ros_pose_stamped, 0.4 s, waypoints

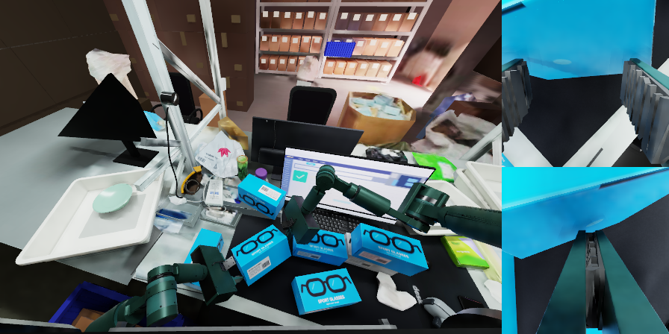R 347 -143 123, -19 29 -94, 98 14 -15, 0. L 230 57 124, 23 -50 -84, -86 -51 7, 51. Base. Camera 56 1 810, 72 0 -70, -1 -100 0
right_pose: {position: {x: 0.3474, y: -0.1432, z: 0.1231}, orientation: {x: -0.654, y: -0.735, z: -0.048, w: 0.170}}
right_gripper: {position: 0.0000}
left_pose: {position: {x: 0.2302, y: 0.0573, z: 0.1239}, orientation: {x: 0.839, y: -0.464, z: 0.230, w: 0.168}}
left_gripper: {position: 0.0509}
base: {forward: 0.0000, left: 0.0000, turn_left: 0.000}

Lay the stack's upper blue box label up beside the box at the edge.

right_pose: {position: {x: 0.3531, y: -0.1304, z: 0.1282}, orientation: {x: -0.626, y: -0.759, z: -0.058, w: 0.168}}
left_pose: {position: {x: 0.2226, y: 0.0622, z: 0.1286}, orientation: {x: 0.859, y: -0.416, z: 0.222, w: 0.200}}
left_gripper: {position: 0.0498}
